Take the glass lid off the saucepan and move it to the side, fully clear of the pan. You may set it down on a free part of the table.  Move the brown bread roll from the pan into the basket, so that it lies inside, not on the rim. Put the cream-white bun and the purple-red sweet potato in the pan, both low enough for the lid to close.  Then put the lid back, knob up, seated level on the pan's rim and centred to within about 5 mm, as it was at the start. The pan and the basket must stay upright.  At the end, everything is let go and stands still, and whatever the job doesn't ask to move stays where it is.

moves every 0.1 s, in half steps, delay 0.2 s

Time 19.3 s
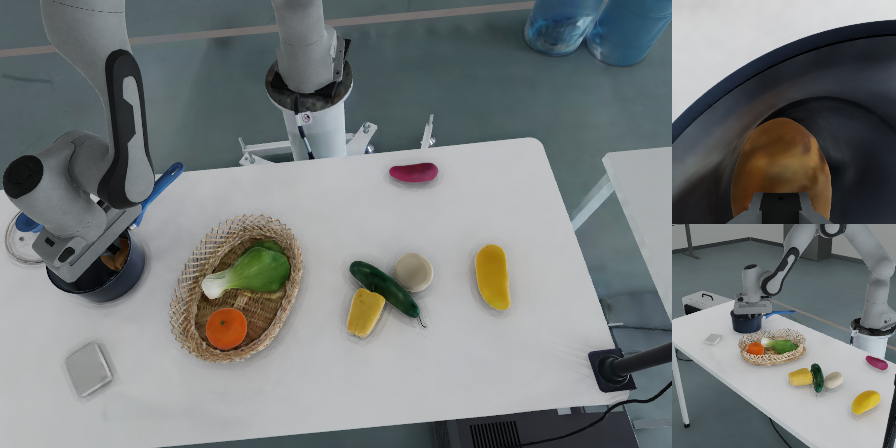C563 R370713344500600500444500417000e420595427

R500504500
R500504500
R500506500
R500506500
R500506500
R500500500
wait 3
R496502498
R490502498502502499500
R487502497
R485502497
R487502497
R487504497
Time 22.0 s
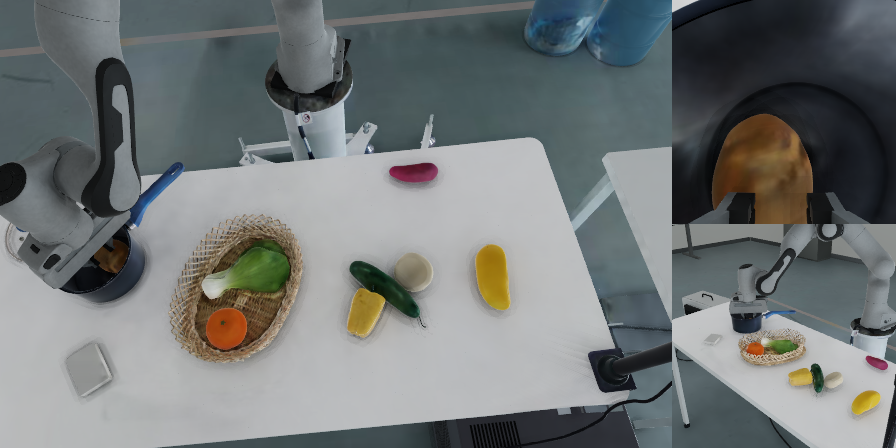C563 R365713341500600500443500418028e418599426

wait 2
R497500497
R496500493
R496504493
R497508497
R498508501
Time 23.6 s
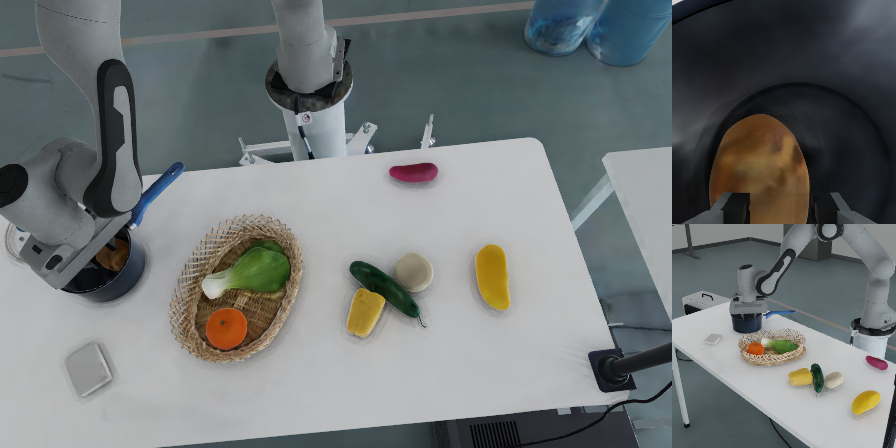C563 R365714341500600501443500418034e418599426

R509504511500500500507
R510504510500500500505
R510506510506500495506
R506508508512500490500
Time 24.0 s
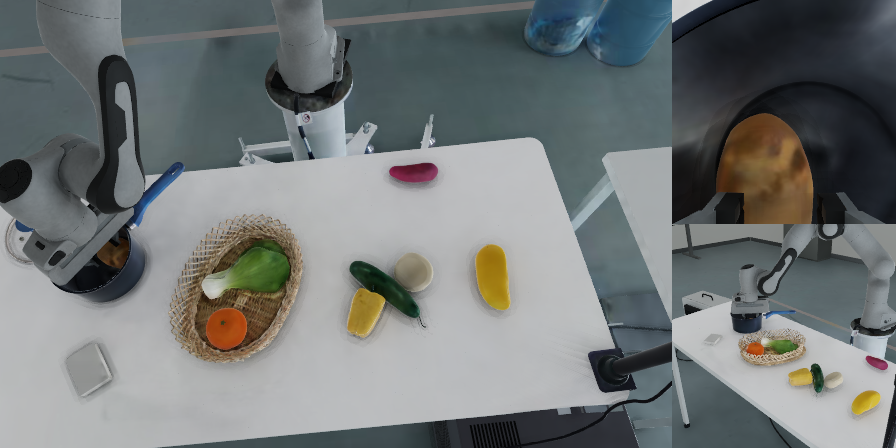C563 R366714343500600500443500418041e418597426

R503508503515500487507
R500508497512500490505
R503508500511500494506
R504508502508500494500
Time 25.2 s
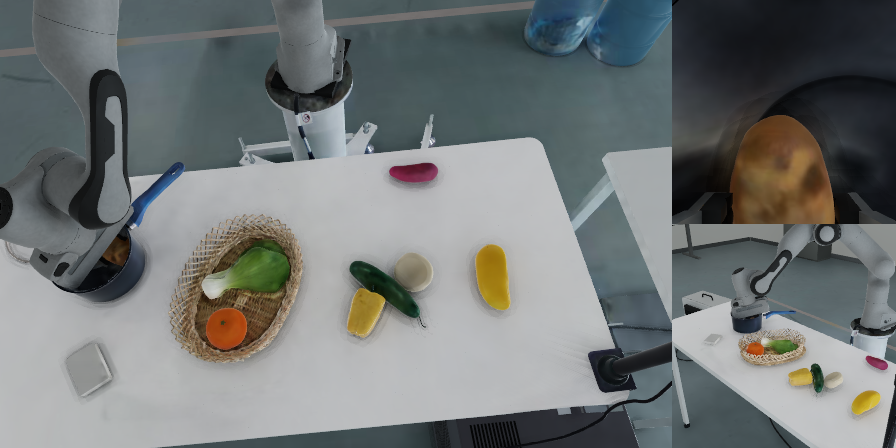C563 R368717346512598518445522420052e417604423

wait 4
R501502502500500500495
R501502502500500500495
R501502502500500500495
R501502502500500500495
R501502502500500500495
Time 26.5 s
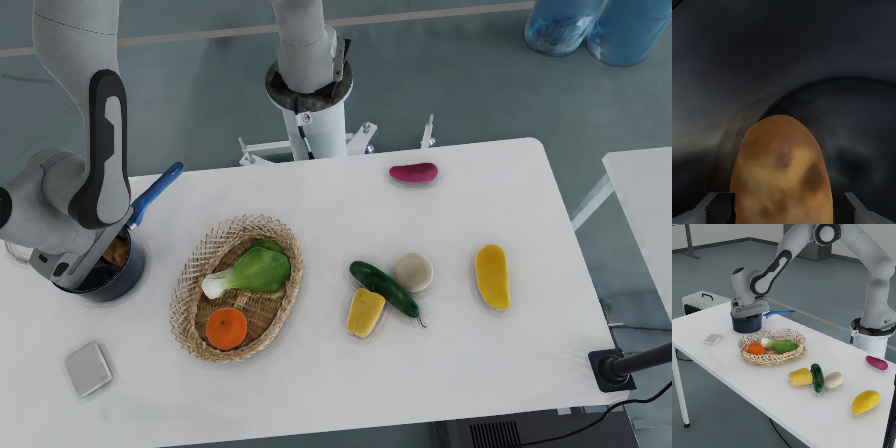C563 R368717346512598518445522420048e417604423

hold
R502498499
R502494499498500501500
R500490497495500504500
R499488498491500505500
R499488498489500506508
R499488498488500507500
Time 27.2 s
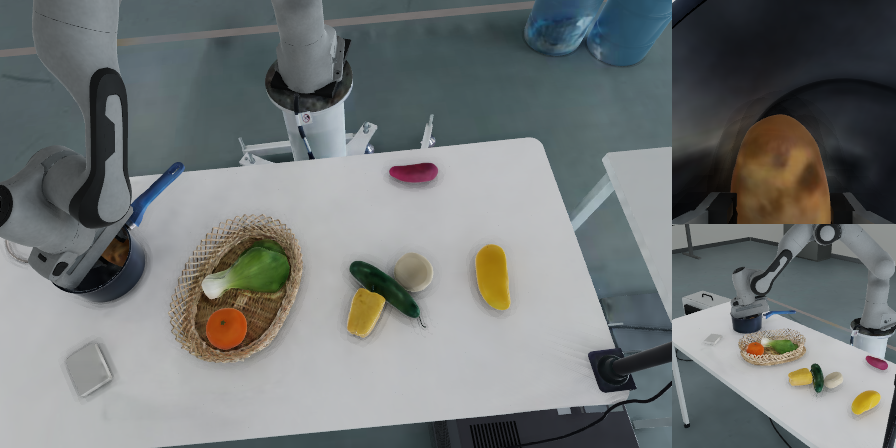C563 R368716345511598516445519419046e417602424

R499488496488500507500
R497488497488500510495
R497490497488500510495
R497492497486500511495
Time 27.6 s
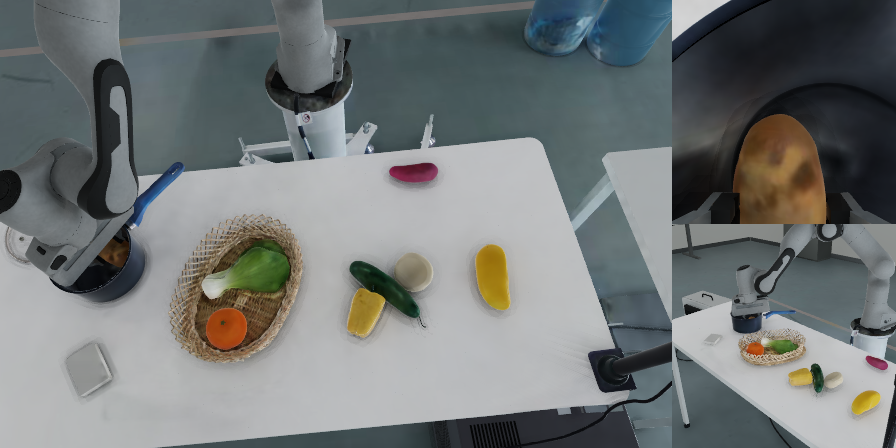C563 R367714344505600507444509418043e418599425

R500496500491500505495
R500496503498500501495
R500496503502500499495
R501498502500500500508
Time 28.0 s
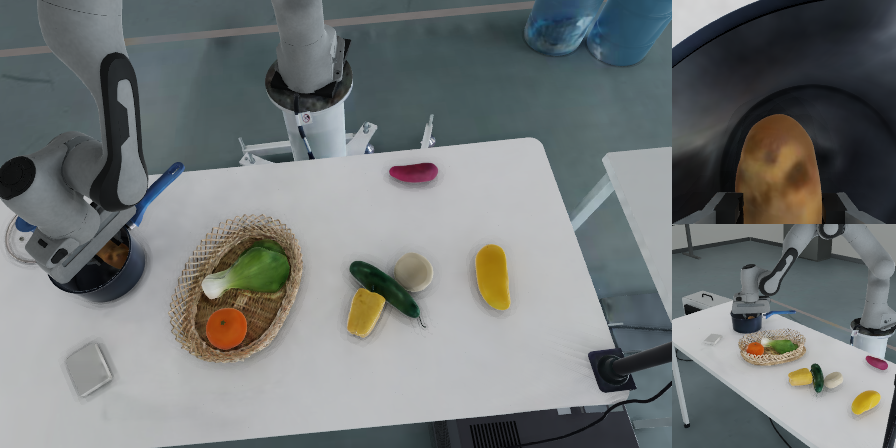C563 R367713344500600500443500418040e419596427

hold
R500504500502500499500
R500508500503500497500
R501510502506500495514
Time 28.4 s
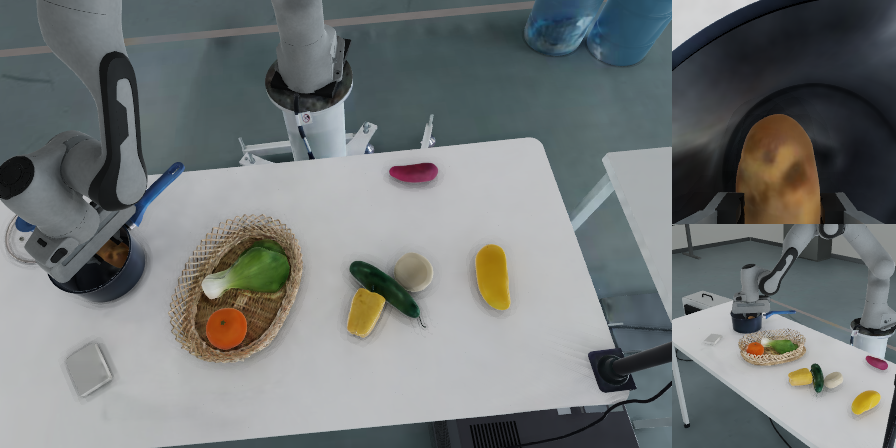C563 R367713344500600500443500418039e419596427

R503512503506500495508
R503508500506500495500
R502504499506500495500
R503506500509500492500
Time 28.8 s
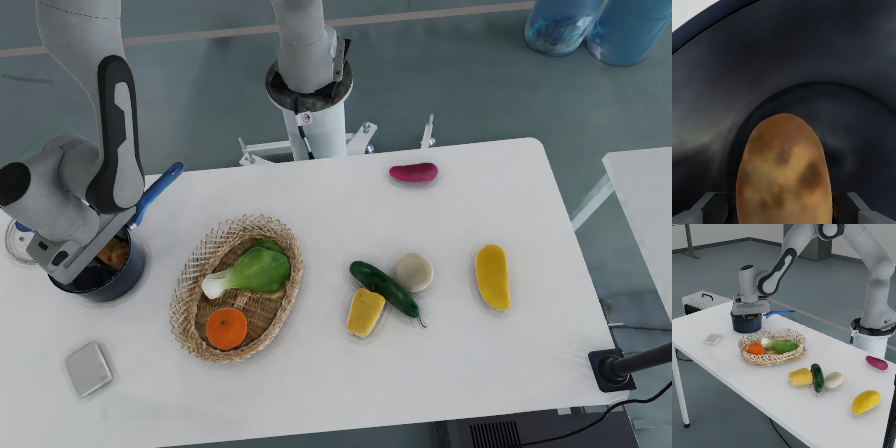C563 R367714344503600504444505418047e418598426

R503506500509500492500
R503504500509500495500
R503504500509500495500
R503504503508500494500
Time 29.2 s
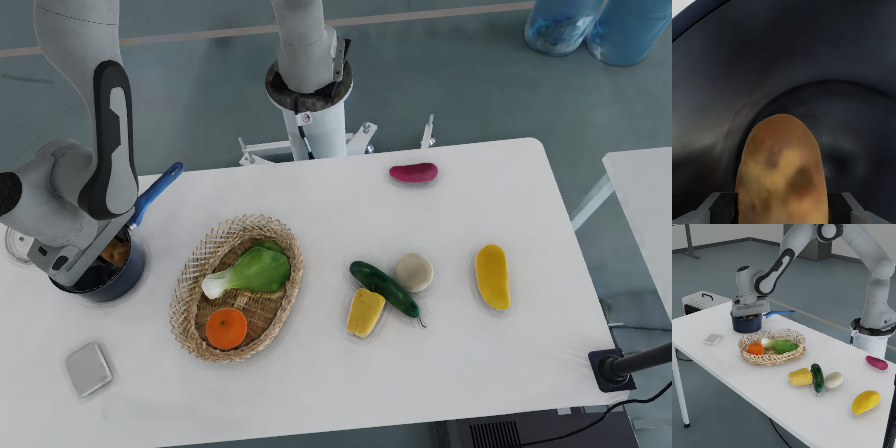C563 R368715345507599510444513418045e417600425

R501504502506500495500
R501504502505500496500
R503504503505500496500
hold
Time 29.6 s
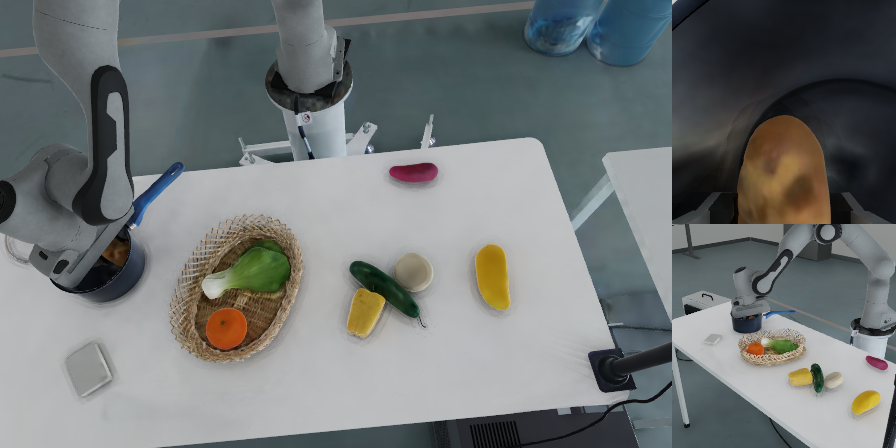C563 R368716346511598515445519419045e417602424

hold
hold
hold
R499502498500500500495
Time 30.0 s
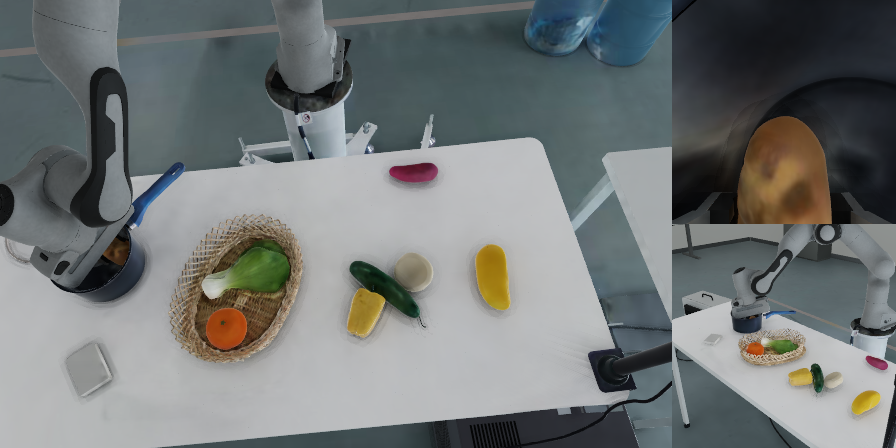C563 R369716346512598517445521419045e417603424

R500502500500500500495
R500502500502500499495
R500502500502500499495
R500502500500500500495
R500500500500500500508
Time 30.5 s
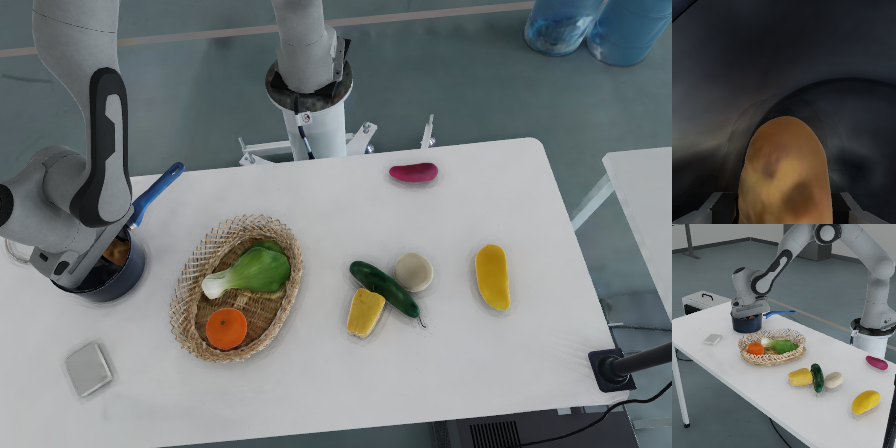C563 R368716346512598517445521419043e417603424

hold
hold
hold
R499498498
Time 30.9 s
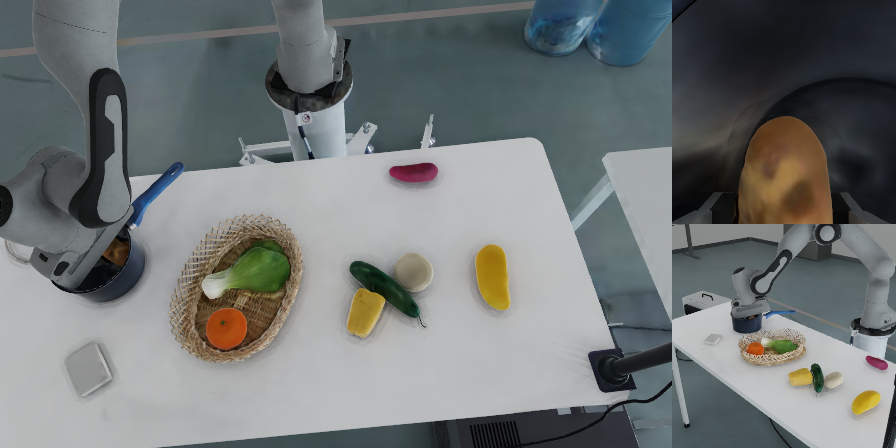C563 R368716346512598517445521419043e417603423

R499496498
R497492497497500503500
R497488497494500505500
R497484497491500508500
R499484498489500509495
R497488500488500510495
R497490500488500510495
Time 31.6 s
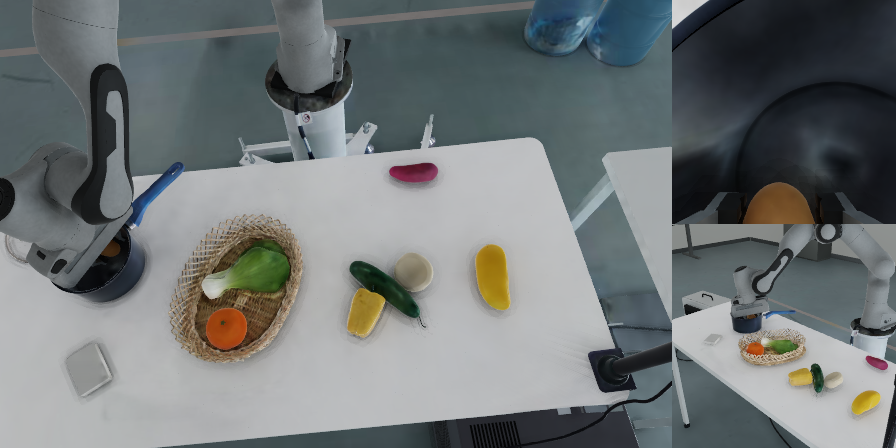C563 R368715345509599512444515418038e417601424

R496492498488500510500
R496492498488502510500
R498494501492502506500
R501494504
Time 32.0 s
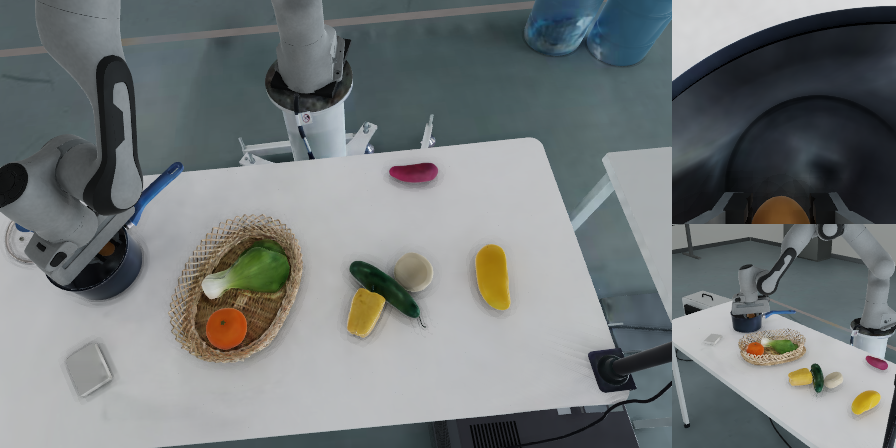C563 R367714344502600502444503418031e418597426

R500494503
R500494500
R500494500
R500494500
R500496500
hold
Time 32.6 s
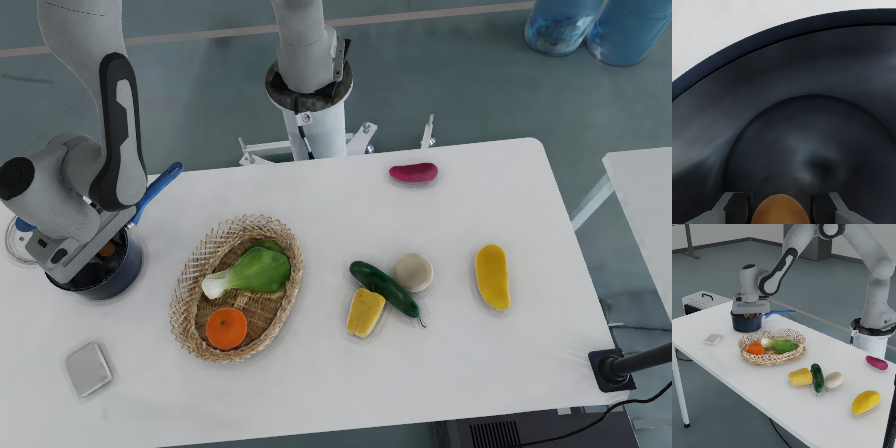C563 R367713344500600500443500418031e419596427

hold
hold
R500500500500500500514
R498500501500500500514
R498502501500500500507
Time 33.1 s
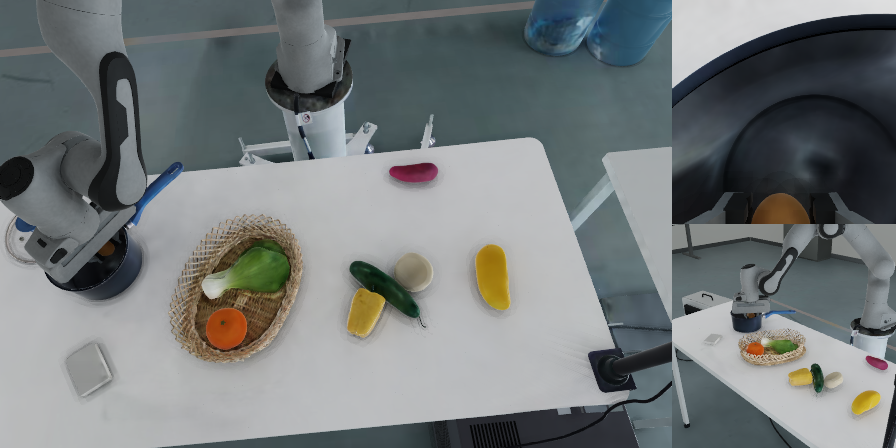C563 R367713344500600500443500418035e419596427

R497502503
R497504503
R497504503
R497504503
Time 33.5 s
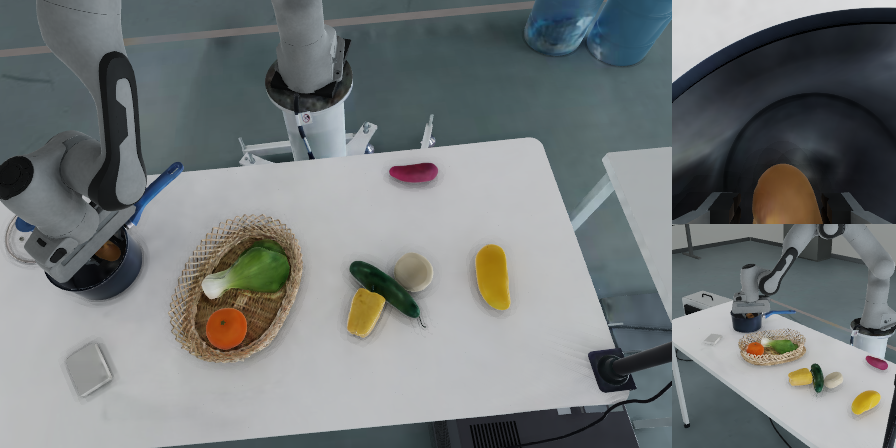C563 R367713344500600500443500418045e419596427

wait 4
R494502502
R489500506
R485500507
R487500506
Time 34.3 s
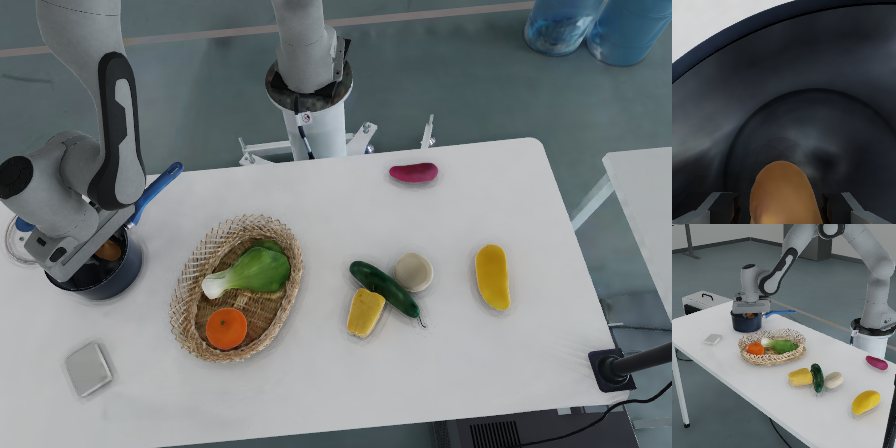C563 R366714345500600500443500418045e418596427

R491502502
R490502503
R488500505
R489500506
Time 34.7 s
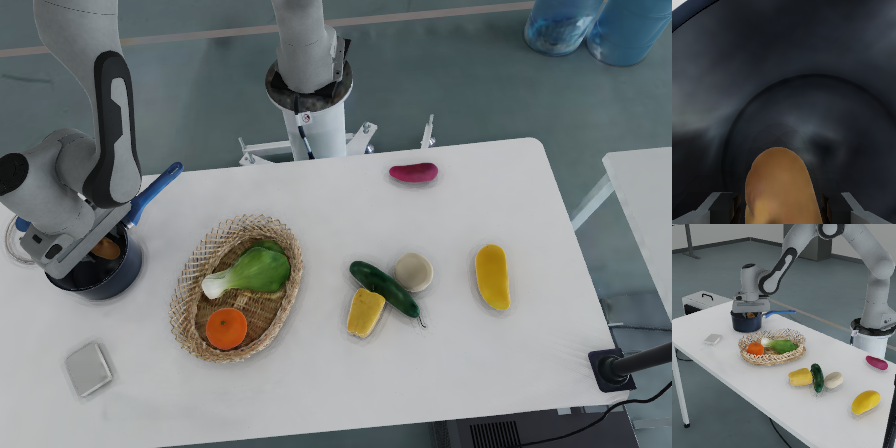C563 R363714346500600500443500418045e417597428

R495500504
hold
hold
hold
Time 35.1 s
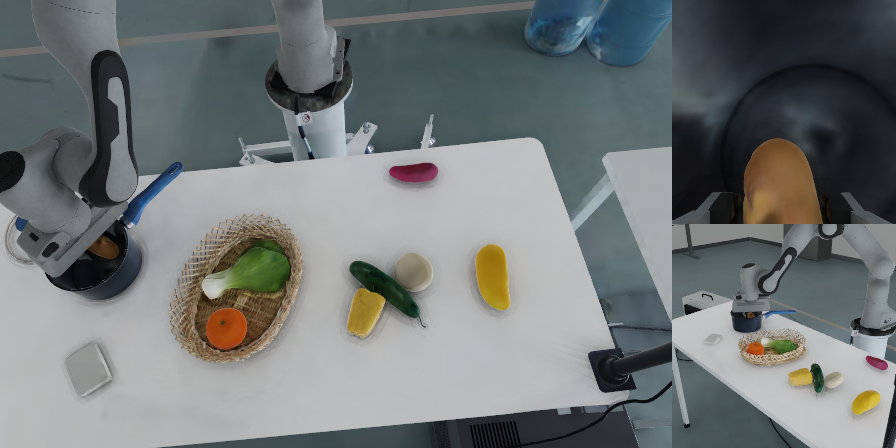C563 R362714347500600500443500418045e417597428

R496500501
R491500502
R491500502
hold
R500500500500500500495
R500500500500500500495
R500500500500500500495
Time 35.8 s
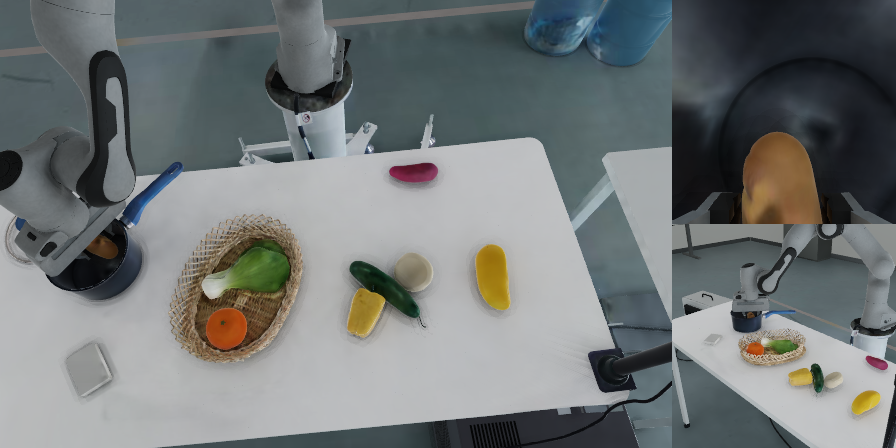C563 R361714347500600500443500418043e416597429

R500500500500500500495
R500500500500500500495
R500500500500500500508
hold
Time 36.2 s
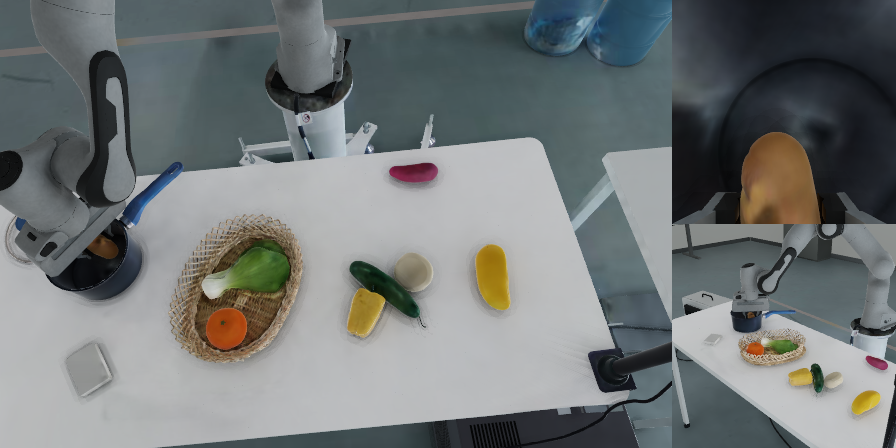C563 R361714347500600500443500418040e416597429

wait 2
R502494499
R502490496
R503482495
R505478493
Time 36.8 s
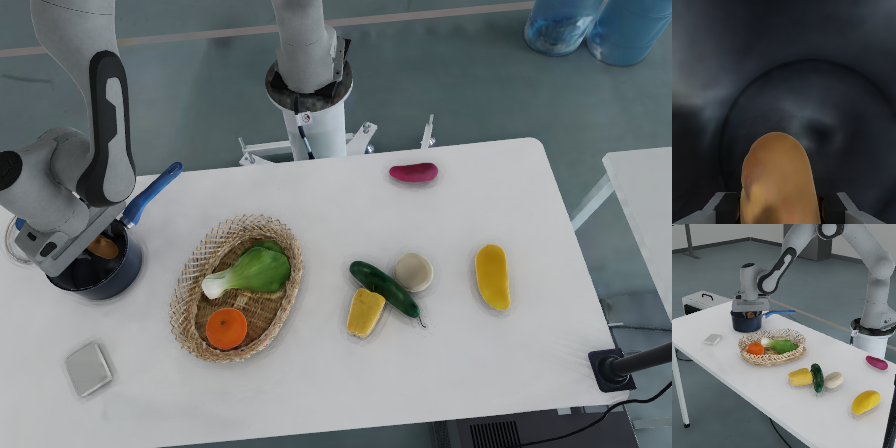C563 R361713347500600500443500418040e417597428

R506480495
R506484495
R503492497
R503496500
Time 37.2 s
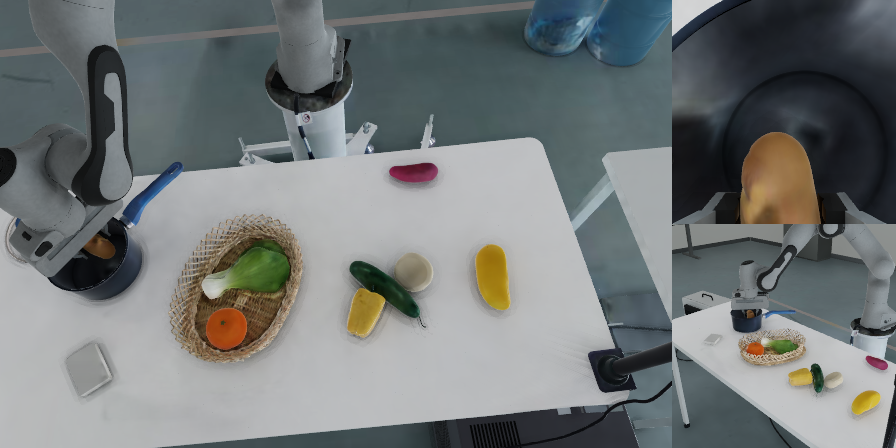C563 R361710346500600500443500418040e418596429

hold
hold
R501460502
R501424502
R504394502
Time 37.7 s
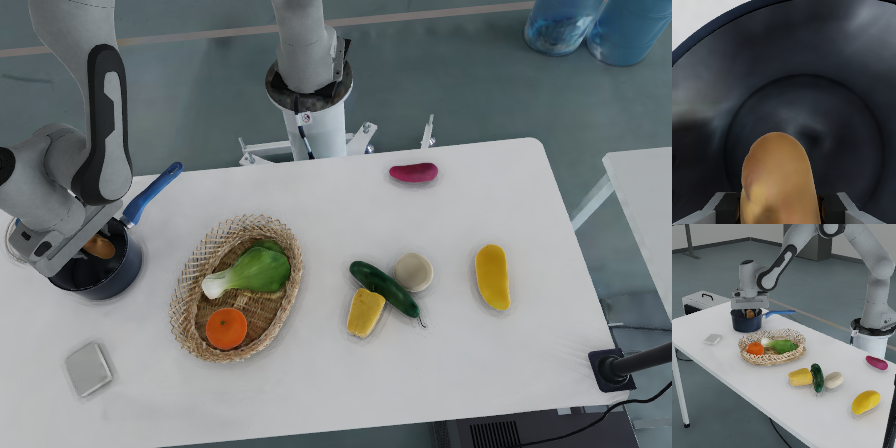C563 R362708345500600500443500418040e418594429

R508398501
R526422494
R544434490
R560460484500498500500
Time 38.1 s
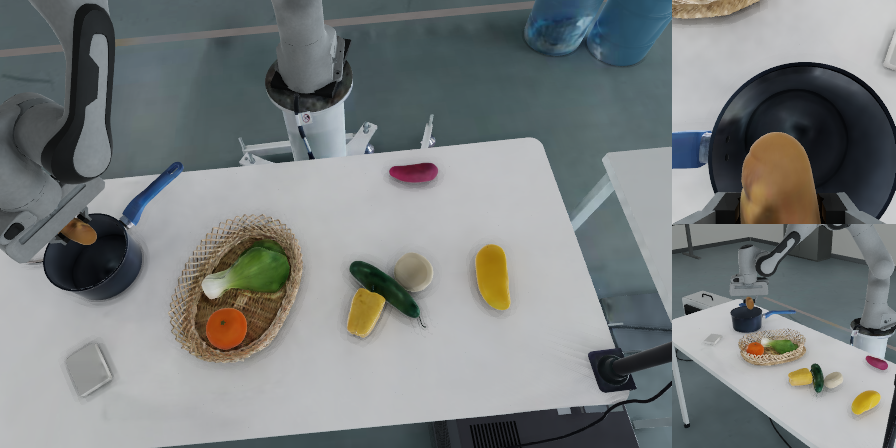C563 R363688345500600500443500418040e424585434

R563478485
R564498483500498500500
R563502482
R563500482500498500500
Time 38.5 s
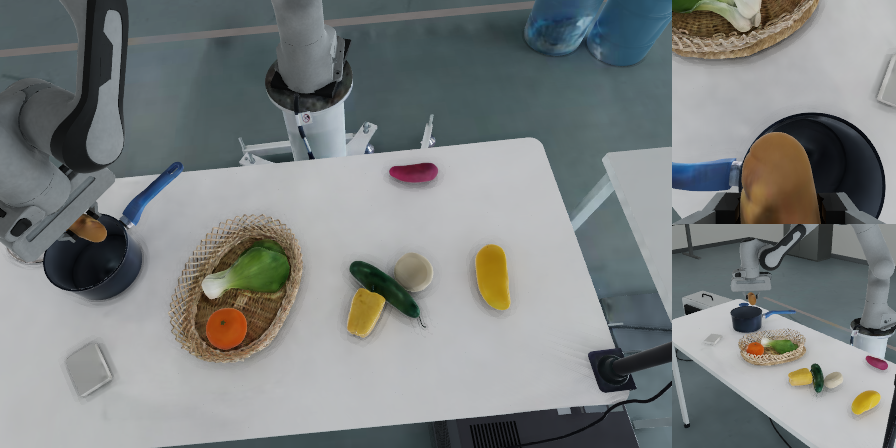C563 R375680341500600500444500417040e430580435

R563498482
R561498483500498500500
R564500483
R564500483498498501500
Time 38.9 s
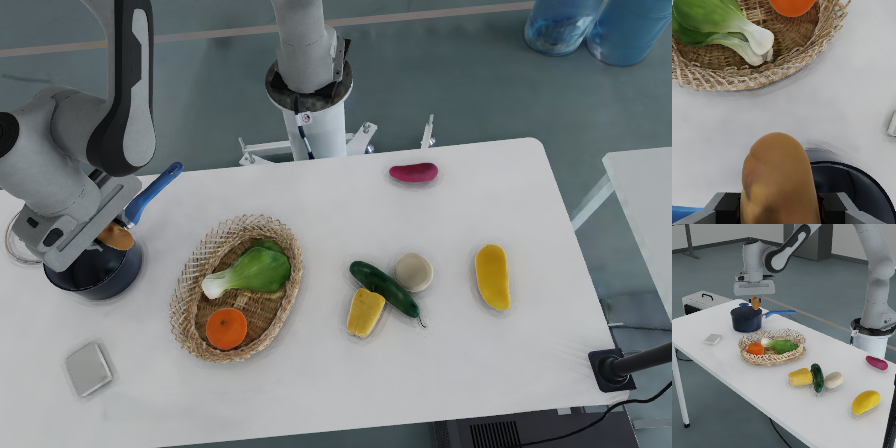C563 R389680337501600500446501416040e434578434

R563500482
R561498483500498503500
R561500483
R535500489
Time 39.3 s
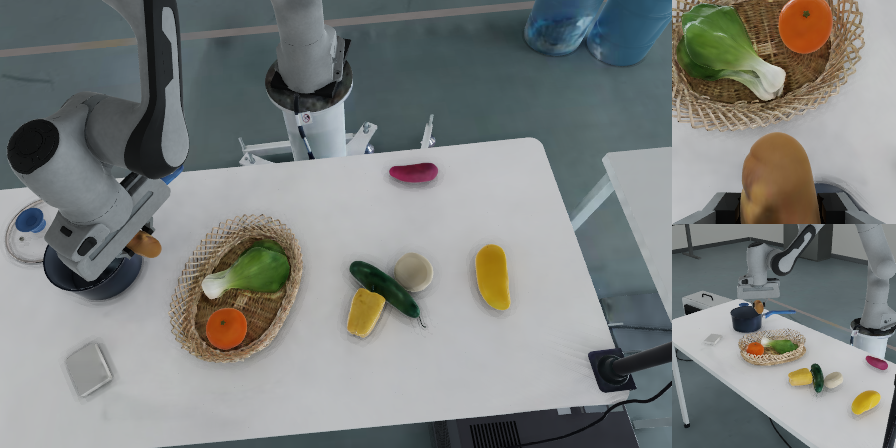C563 R402680333501600500447500415040e438576434

R529500491500498500500
R529500491
R542500488
R526500494
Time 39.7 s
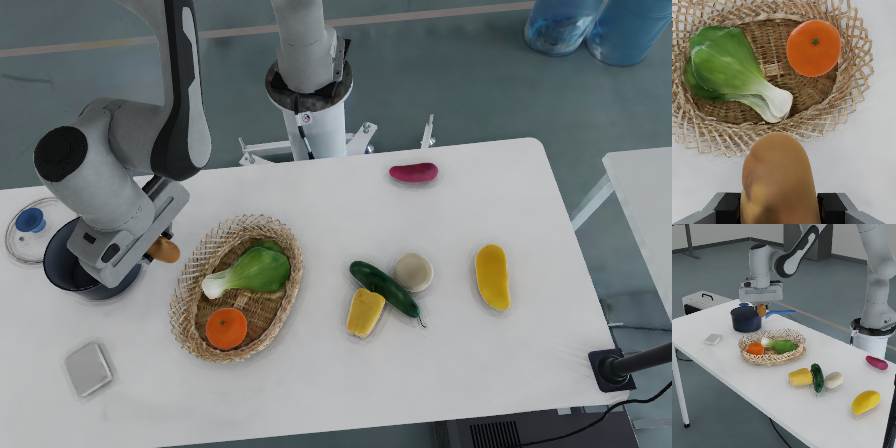C563 R411680330500600500448500414040e441576433

R512498498
R512498498
R522500495
R519500495500498500500
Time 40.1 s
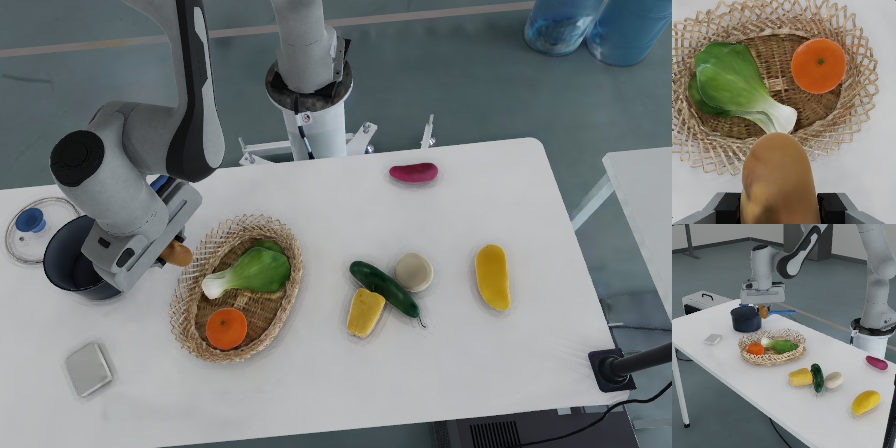C563 R416680329501600500448501414040e442576432

R510500497
R510500497
R515500496
R515500496
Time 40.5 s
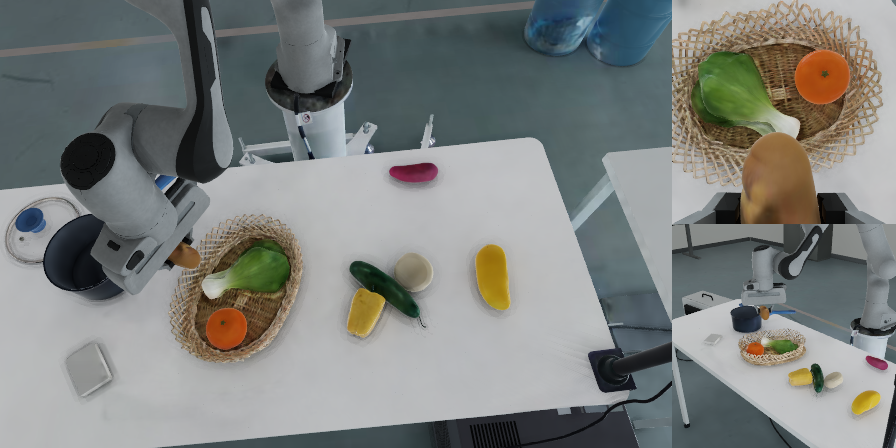C563 R420680328501600500449501414040e443576432

R506500498
hold
hold
hold
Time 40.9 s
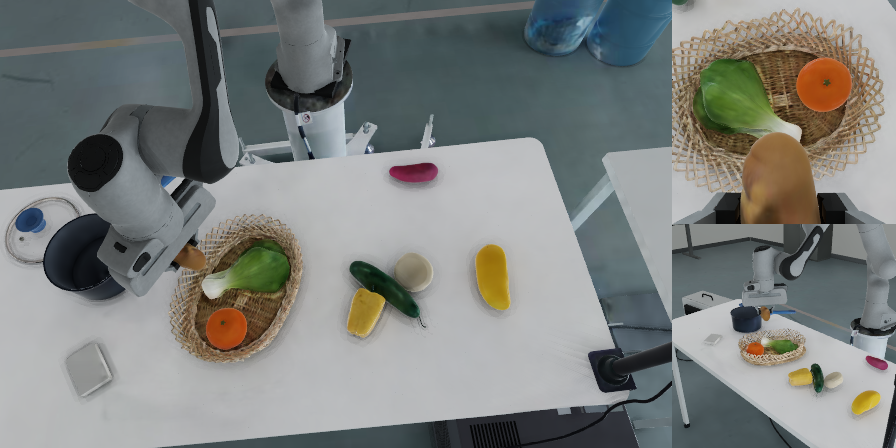C563 R422680327501600500449501414040e444576431

R522508489500494503500
R546516480500490503500
R564522471501488502500
R555520473500488500500
R546520475500490500500
R549524475498490501500
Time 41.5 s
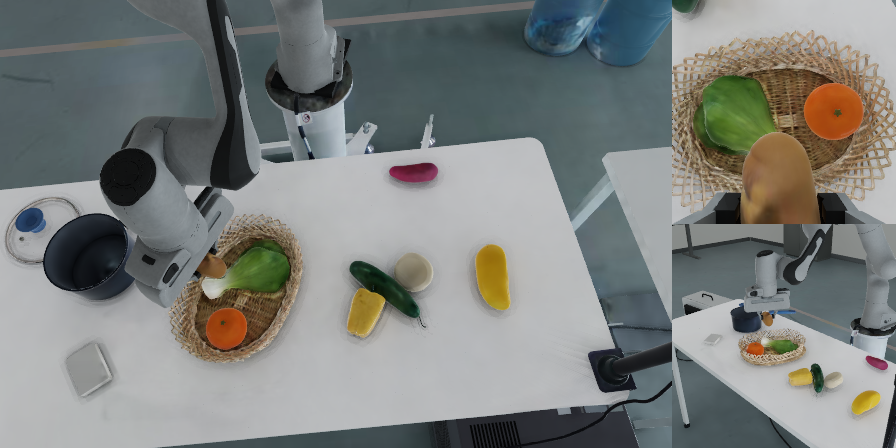C563 R432683323500600501456500410040e445577428

R548534476500490503500
R539542478501492502500
R520550486
R510552490
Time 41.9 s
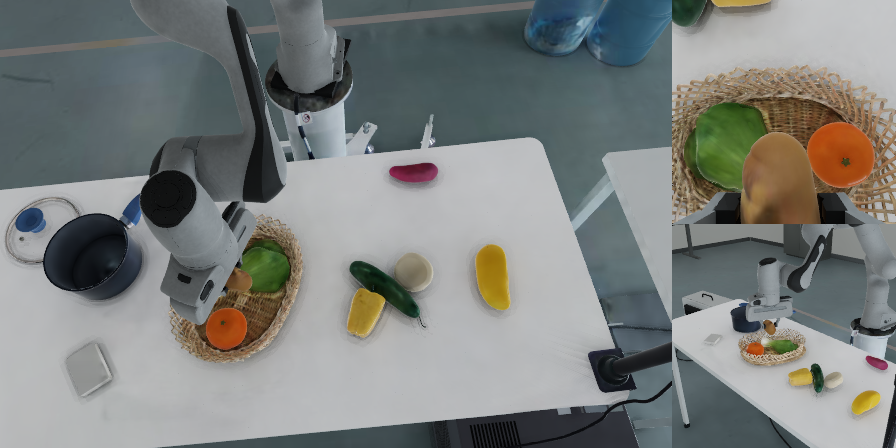C563 R443689318499600501463500407040e446581423

R502550496
R500542497
R497534497
R500526497
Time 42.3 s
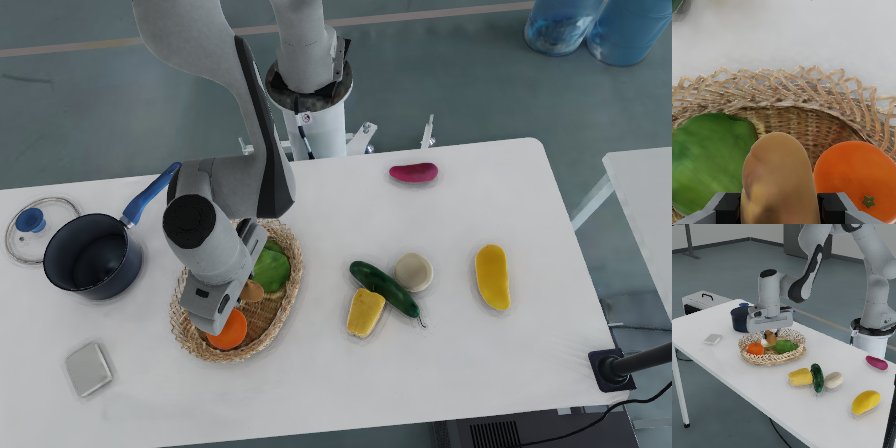C563 R445700317500600501464501407040e445587418

R500522497
R500518497
R499514498
R500514497
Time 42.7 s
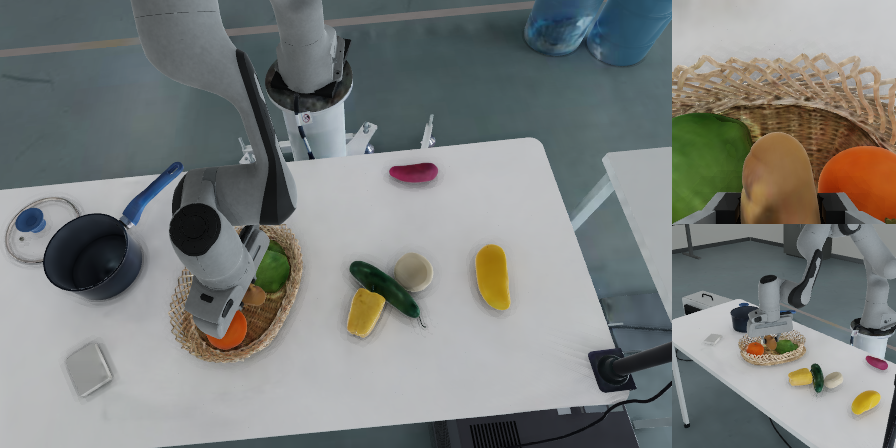C563 R445705317499600501464501407040e445589416

R502514499
R500516497
R499512498
R499504498
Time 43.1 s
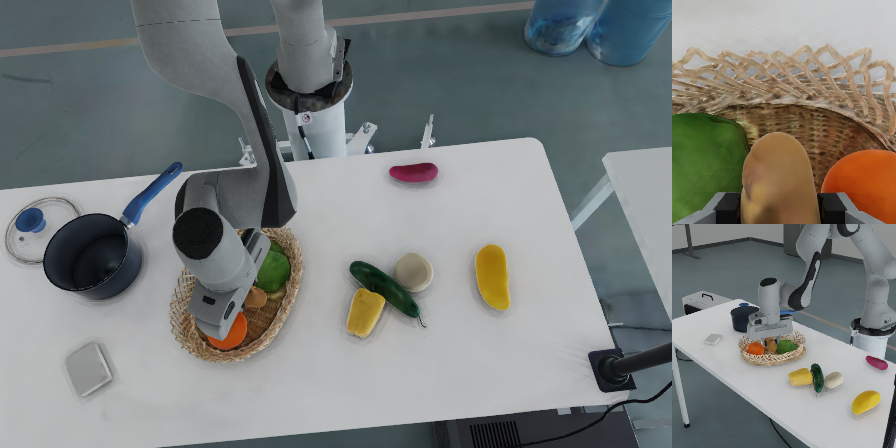C563 R445708317499600501464501407040e444591415

hold
hold
hold
R500500500498500501514
R500500500498500501511
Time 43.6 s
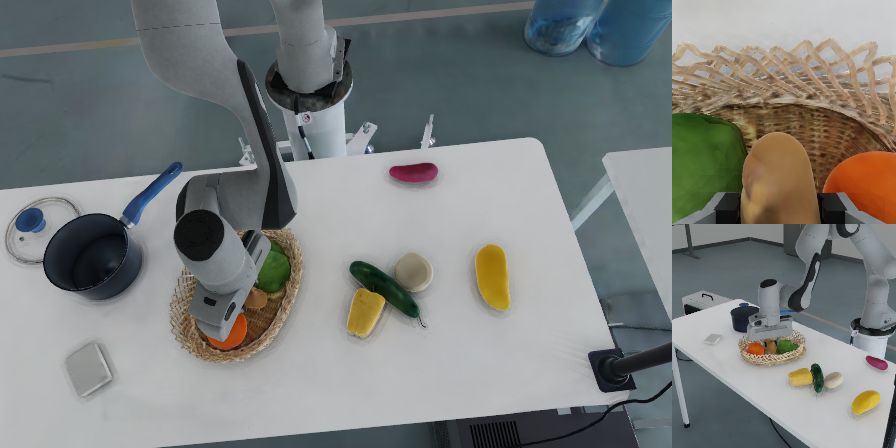C563 R445709317499600501464501407040e444592414

R501500502500500500506
R500500500
hold
hold
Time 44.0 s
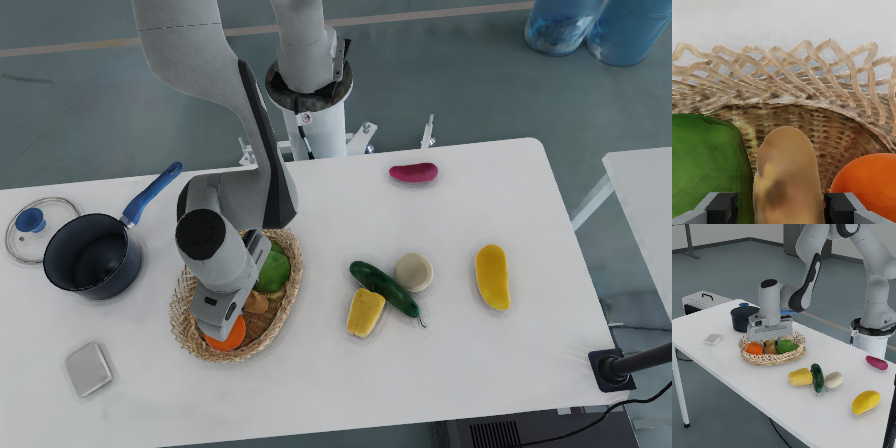C563 R445709317499600501464500407048e445592414

hold
R504464502
R507428502
R530404511
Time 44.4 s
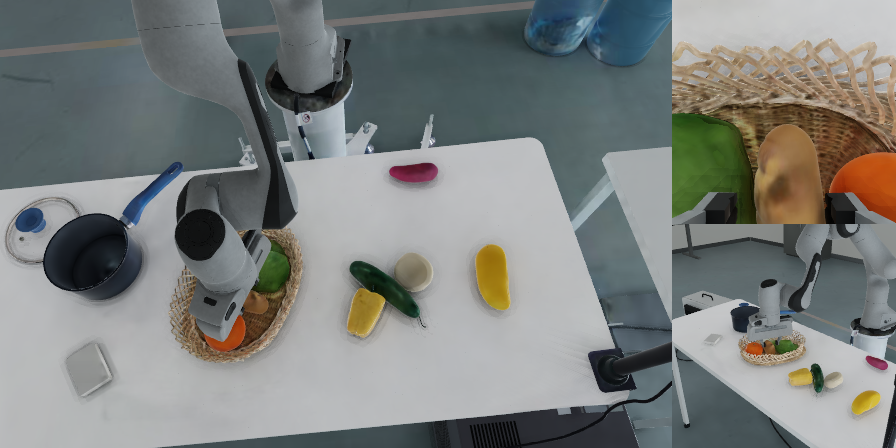C563 R445709317499600501464500407049e445590415

R552414519
R569434521500500500530
R569438521500500500530
R540464514500500500516
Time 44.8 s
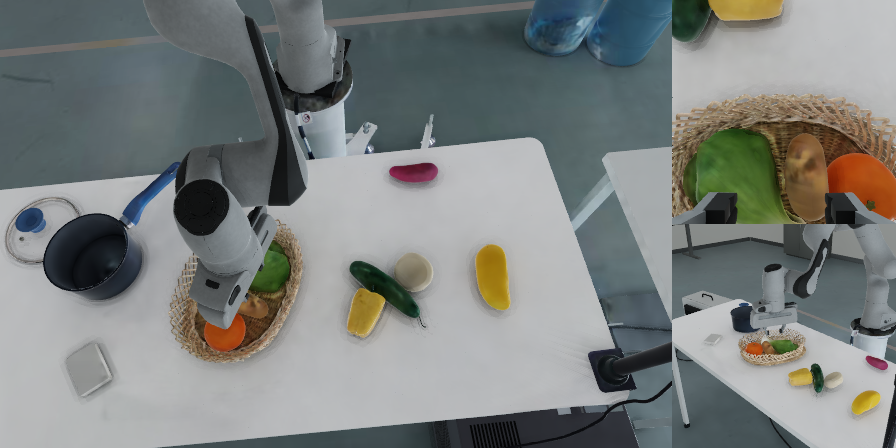C563 R452691319499600501464500407056e449582422

R509492505
R490510498
R495506497
hold
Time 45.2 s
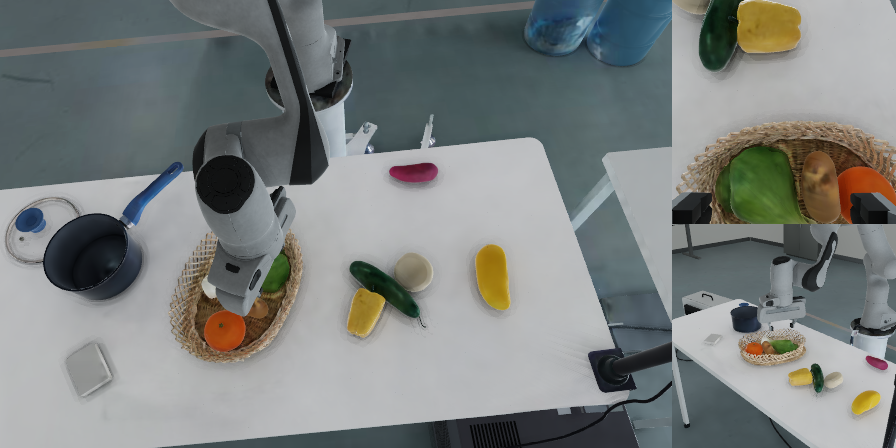C563 R459684321499600501464500407077e453577426

hold
hold
hold
R518498506e504496505
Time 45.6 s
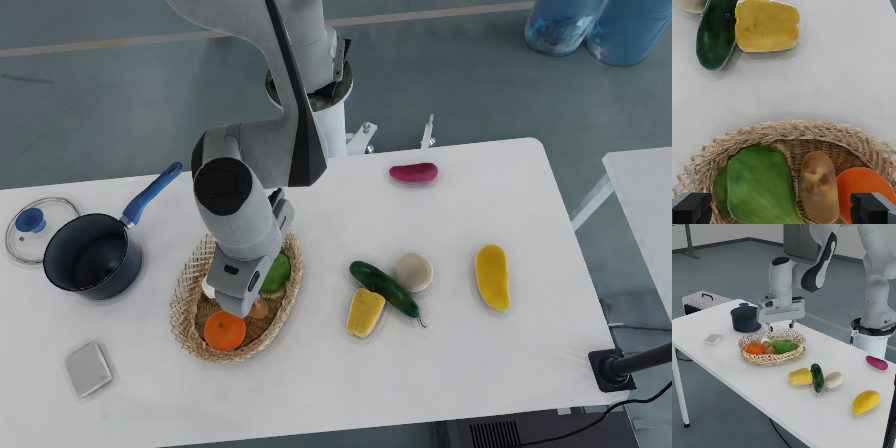C563 R459685321499600500464500407077e453577426

R566494523499500496500e519484513
R630490551498498491500e538470531
R678486584498498488500e556456549
R694490620498498488500e563450564
R686500650501500492500e568450579
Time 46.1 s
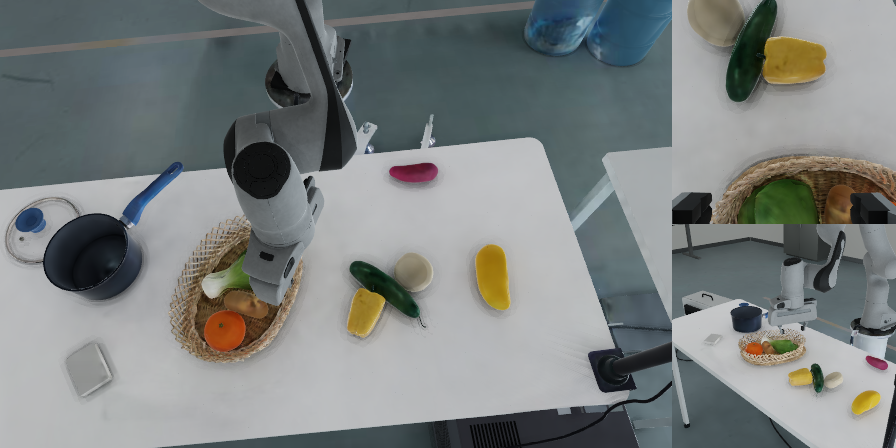C563 R483683330504600500465502406077e460572431

R661514676e568454589
R627524686500504500500e563462596
R586530683500506503500e554470598
R544534663499506508500e545478592
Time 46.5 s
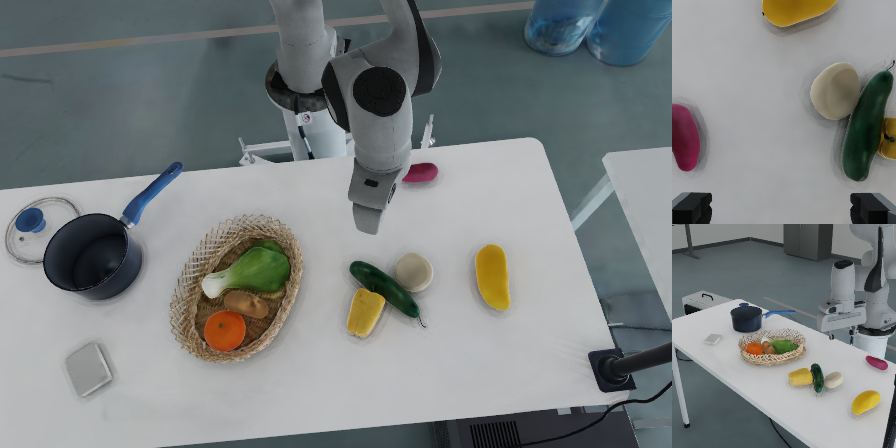C563 R516685361507600502465504406077e471564445

R518532632498506510500e534486579
R498528595496506508500e523494559
R489518550498504504500e515498537
R496504514e504500515
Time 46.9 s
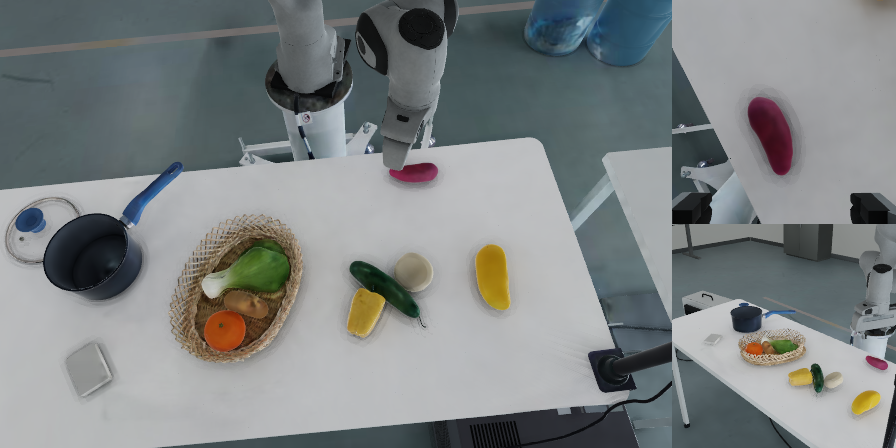C563 R525692393501600501462501408077e480560463

R503498497
hold
hold
hold
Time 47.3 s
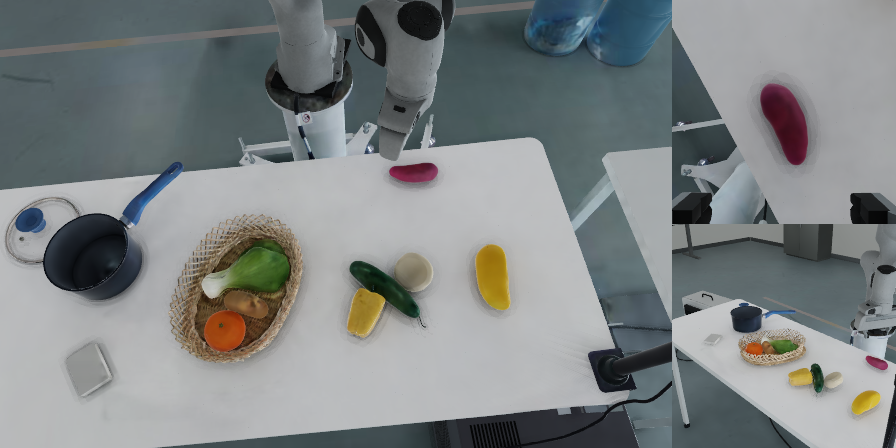C563 R524693398499600500461500408077e482560466

hold
R512524493499486498495
R523546487499472498495
R526564481500470497500
R521560478502470499500
R522552479498470501500
